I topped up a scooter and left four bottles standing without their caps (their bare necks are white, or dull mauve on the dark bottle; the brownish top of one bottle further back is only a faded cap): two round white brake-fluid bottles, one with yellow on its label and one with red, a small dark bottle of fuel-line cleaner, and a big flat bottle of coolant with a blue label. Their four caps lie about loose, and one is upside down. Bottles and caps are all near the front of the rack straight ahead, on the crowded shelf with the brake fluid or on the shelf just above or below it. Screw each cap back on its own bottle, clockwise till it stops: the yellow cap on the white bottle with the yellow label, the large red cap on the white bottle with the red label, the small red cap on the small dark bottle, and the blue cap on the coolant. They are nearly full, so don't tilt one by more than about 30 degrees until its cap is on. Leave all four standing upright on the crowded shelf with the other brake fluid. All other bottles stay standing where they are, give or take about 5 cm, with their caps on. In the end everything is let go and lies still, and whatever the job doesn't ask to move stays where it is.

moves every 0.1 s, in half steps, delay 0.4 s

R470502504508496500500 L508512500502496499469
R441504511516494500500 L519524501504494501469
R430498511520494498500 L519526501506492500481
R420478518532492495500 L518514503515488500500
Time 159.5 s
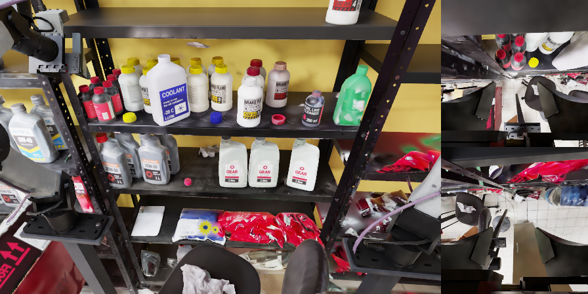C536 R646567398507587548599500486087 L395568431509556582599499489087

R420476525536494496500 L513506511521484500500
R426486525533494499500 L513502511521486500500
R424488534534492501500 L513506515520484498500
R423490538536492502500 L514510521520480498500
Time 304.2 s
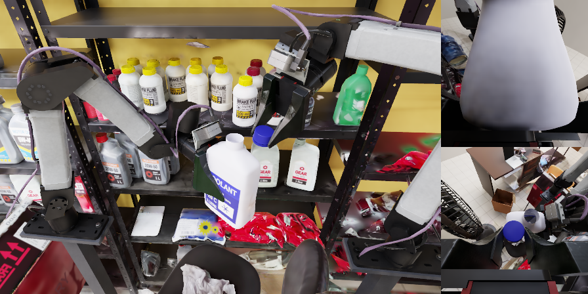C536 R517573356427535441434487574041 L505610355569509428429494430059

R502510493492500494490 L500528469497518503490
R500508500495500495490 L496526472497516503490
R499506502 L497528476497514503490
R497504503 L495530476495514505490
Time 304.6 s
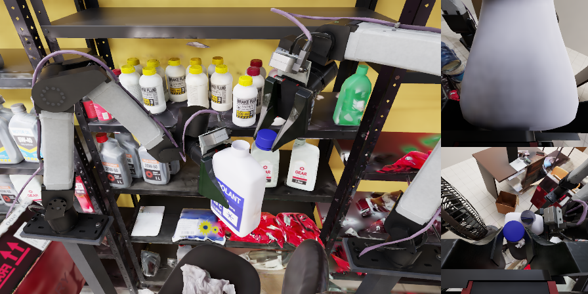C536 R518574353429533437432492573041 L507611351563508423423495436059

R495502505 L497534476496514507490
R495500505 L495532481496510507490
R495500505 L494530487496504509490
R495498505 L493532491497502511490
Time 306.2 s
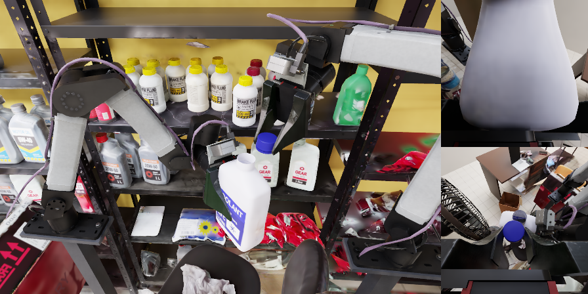C536 R518575353430532436431496573041 L509615345554507416416493446059

hold
L500496500
L500496500
L500496500
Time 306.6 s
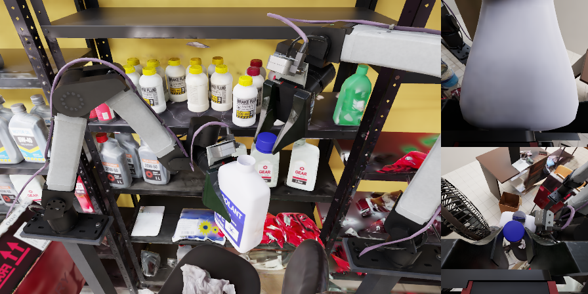C536 R518575353430532436431496573041 L508616345554507416417491446059

L500496500
L500496500
L500496500
L500496500
L500496500
R488502495 L500496500
R476504488 L500496500
R466508483498500501490 L500496500
R463512479
R462514482
R458514485498504501490
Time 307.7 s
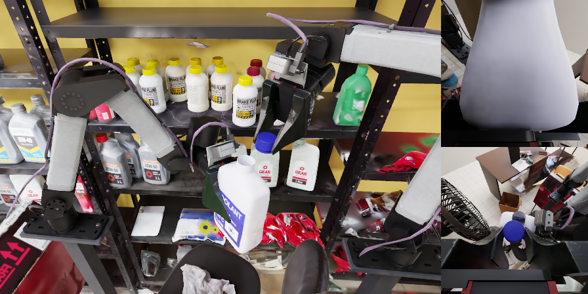C536 R517575352430532436431496573041 L508616345554507416417491445059

R469516492500504500505
R481520499
R491522505
R495528504
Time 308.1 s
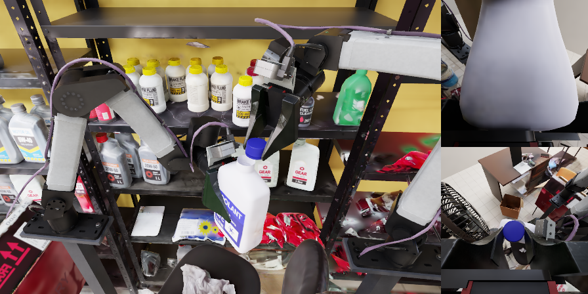C536 R511576348432531434430498572041 L508616345554507416417491445059

R498532501
R498534499
R500530500
R500528500 L498496499
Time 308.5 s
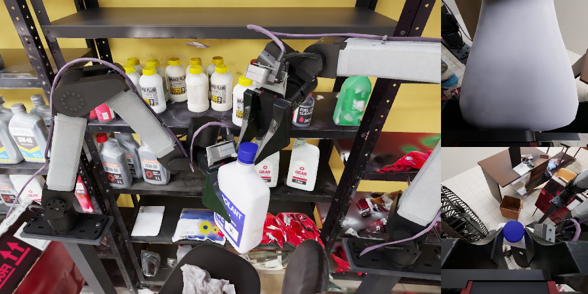C536 R508577348431530434431499572041 L508616345554507416417491445059

R502526499
R502528499
R500528500
R500528500
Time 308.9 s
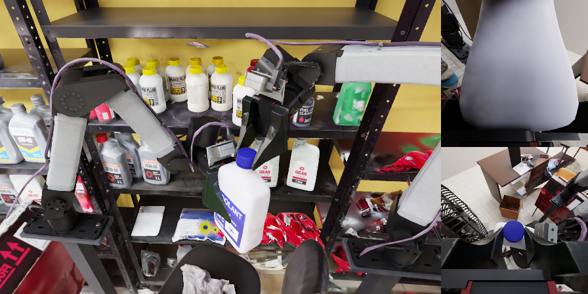C536 R508580348431529434431498572041 L508616345554507416417491445059

R500532500 L500496500
R502530499 L500494500
R502528499 L502494499
R502528499500502494500 L502494499
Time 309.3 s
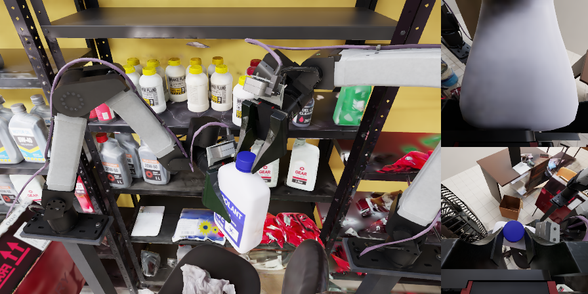C536 R508582348431529434431498572041 L508616345554507416417491445059

R502528499500502494500 L502494499
R502528499500502494500 L502494499
R504528499500502494500 L502494499
R502526499500502494500 L502494501
